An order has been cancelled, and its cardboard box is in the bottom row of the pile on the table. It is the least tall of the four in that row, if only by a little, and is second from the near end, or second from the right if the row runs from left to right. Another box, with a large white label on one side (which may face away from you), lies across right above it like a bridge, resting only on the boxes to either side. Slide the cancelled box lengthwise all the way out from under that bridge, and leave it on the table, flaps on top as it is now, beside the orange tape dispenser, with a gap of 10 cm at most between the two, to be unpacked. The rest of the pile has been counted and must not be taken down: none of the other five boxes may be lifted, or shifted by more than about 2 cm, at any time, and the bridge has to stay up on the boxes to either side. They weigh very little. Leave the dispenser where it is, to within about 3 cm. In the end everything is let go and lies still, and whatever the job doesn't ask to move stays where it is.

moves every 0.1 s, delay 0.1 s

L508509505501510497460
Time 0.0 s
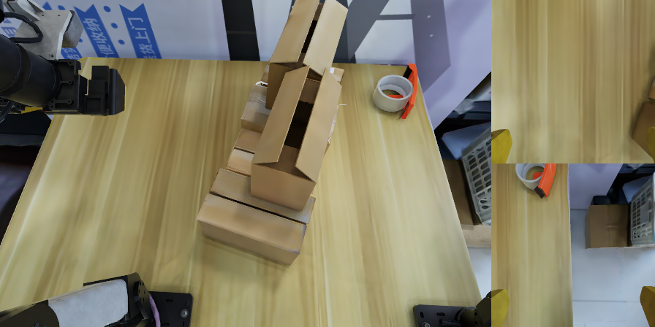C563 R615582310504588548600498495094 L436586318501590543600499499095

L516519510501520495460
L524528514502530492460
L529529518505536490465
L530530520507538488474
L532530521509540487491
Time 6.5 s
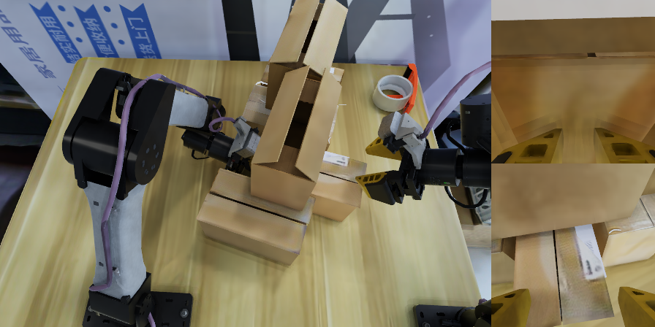C563 R548619308427560533544504590063 L509644317592520467467498406021

R486501497504492504500 L504503497499500498500
R485502496504492504500 L505503496499500498500
R486503495503492503500 L505502497
R486502494504492504500 L505502497499500498500
R488501495503493503500 L504501498
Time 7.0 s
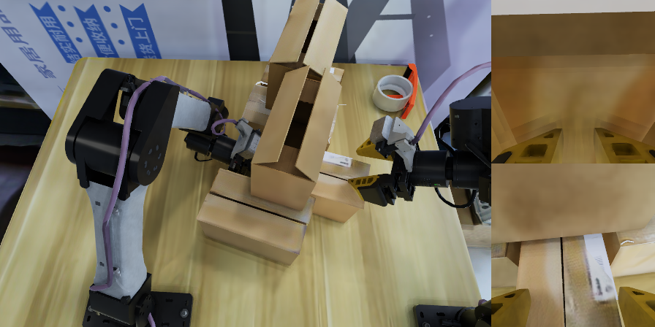C563 R545621307424557531539502592063 L510645316593518467467498406021

R490500496503494503500 L502500498
R492499497502495503500 L501501498
R494499497502496503500
R494500496501496502500 L501501498
R495500496501496502500 L501500498
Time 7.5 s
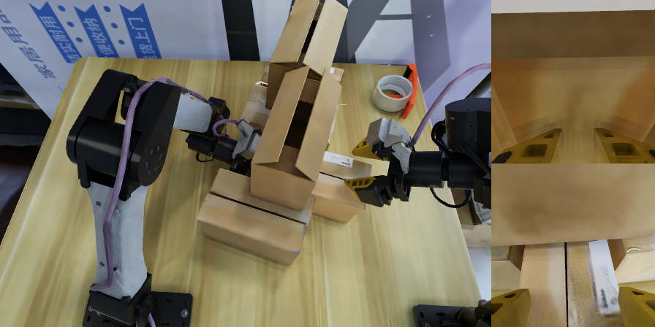C563 R543621307422555530536501593063 L511645316593517467467498406021

R495499497501497502500 L500500498
R497500498
R498500499 L500498500
L500498500
L500498501
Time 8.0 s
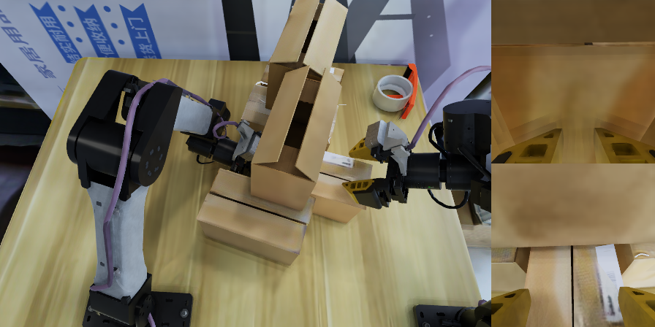C563 R542621306420553528534500594063 L511646316593516467467497406021

L500498501
L500498501
L500498501
L500498501
L500498501
L500498500
L500498501
L500498501
L500498501
L500498501
L500498501
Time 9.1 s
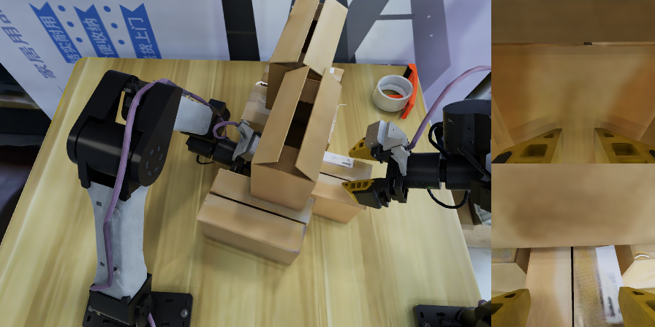C563 R542621306420553528533500594063 L511646316593516467467496406021

L500498501
L500498501
hold
hold
hold
hold
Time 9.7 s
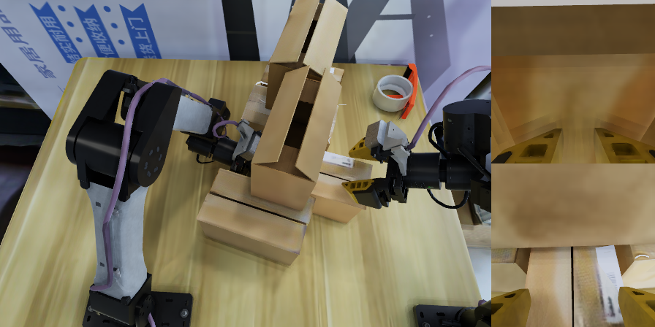C563 R542621306420553528533500594063 L511645316593516467467497406021

hold
R495503502 L493501503501499502500
R490505503 L486501505502499505500
R484508506 L478502507503498510500
R481509510 L470505509503497514500
R482508512 L462507509503496517500
R484508513502503501500 L459508509503496519500
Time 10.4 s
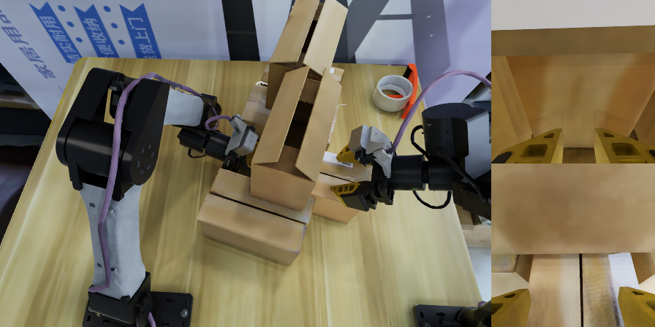C563 R536625306420555525531502595063 L506643319593522470470499405021

R489505512503503501500 L456509509503496520500
R492505511503503501500 L455510509503496521500
R496504508503502501500 L454510509502495520500
R499506506502502501500 L454510509501495519500
R501506504 L454509508500494518500
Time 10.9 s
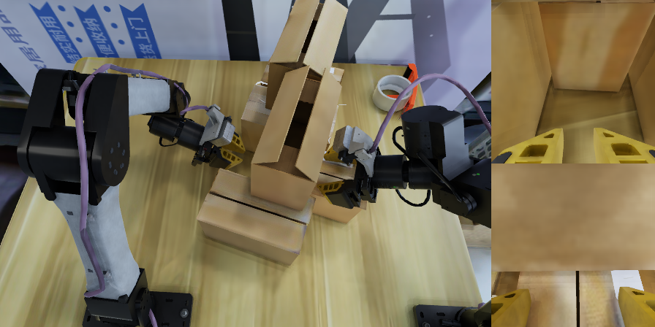C563 R532628309420554526532501595063 L490643325589541480478501402021

R501505503 L455507509499494517500
R504505501 L459501507499495514500
R506505500 L463495506498495512500
R508505499 L468493503498496510540
R510505498 L472492501497497509540
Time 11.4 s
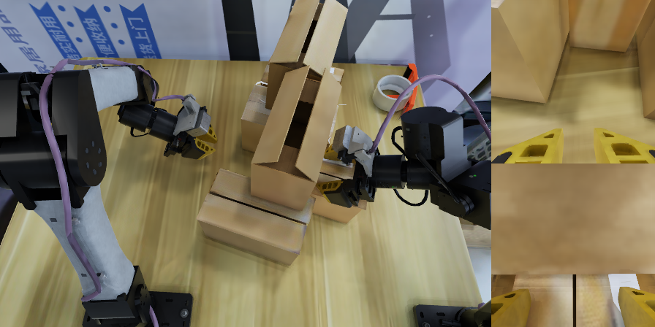C563 R532628309419553527532500595063 L475641330584554490487501401030

R509505497 L481497498496499507540
R509505497 L488501496496500505534
R509505497498502498500 L493505494496500504525
R508505497498502498500 L494506494496500503509
R507505497498502498500 L494506495497500503500
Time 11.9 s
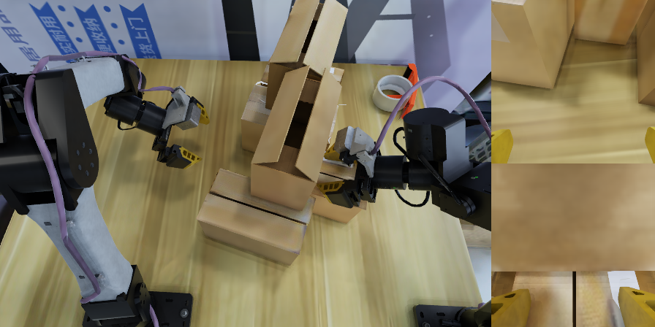C563 R533628309419552527532499595063 L471638331582557492489501401093

R505505498 L494506495497500503500
R504505499 L495505496497500503500
R503505499 L497505497498500502500
R502504499 L499504498
R502505499 L499503499
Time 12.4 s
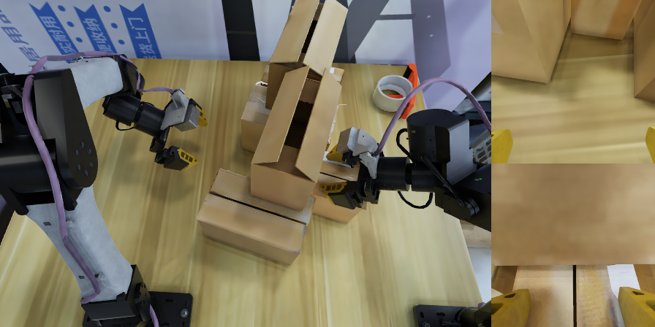C563 R534628309420552528532499595063 L470639331580559490489499401093

R502505499 L500502499
R502504499 L500502499
R502504499 L500502499
R502504499
R501504499
R501504499
R501504499
R501503499
R501503500
R501503500
R501503500
R501503499
R501503500
R502503499
R504503498
R505503498
R506504498
R506504497
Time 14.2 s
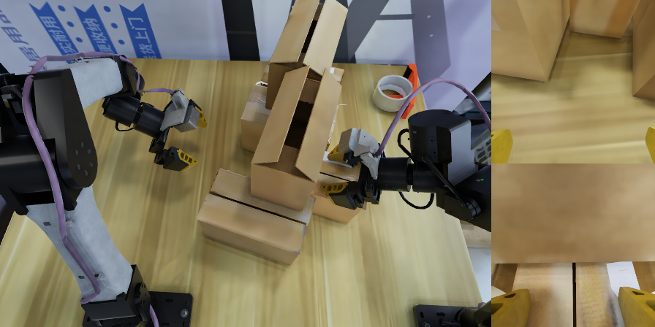C563 R534628308420553528533499595063 L469639330580559490489498401094

R507504497
R506504497
R504504497
R502504497
R502503497
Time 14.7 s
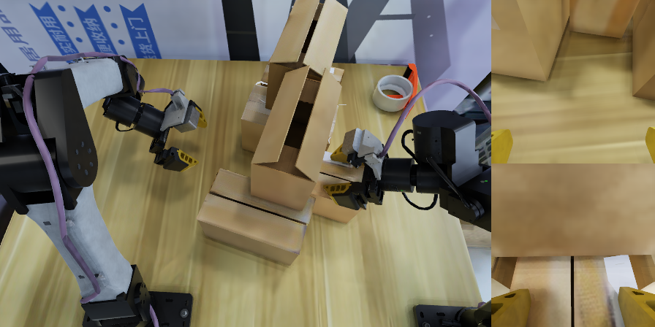C563 R535628308420552529533498594063 L469640330580559490489498401094

R502503497
R502503497
R502503497
R502503497
R503498498497499500532 L501491492502500501460
R503493498496499500532 L501483483505500503460
R506488501493500501518 L501470473509500506460
R507483503491500502500 L501457471514500508460
R510481505487500504500 L503449465518499511460
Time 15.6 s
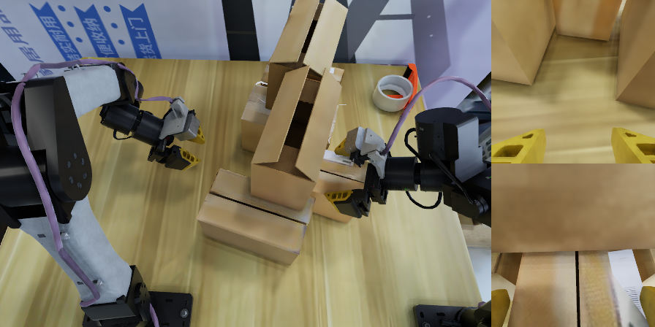C563 R537628308421555527533503594094 L470636323579560491489499401036

R510481506484499506500 L505451457519499512474
R507480507484498509500 L509455448519498514491
R501473510488496513500 L514459445520498515500
R498473510490495516500 L521468444519499517500
R496476509491494517500 L525476445518500517500
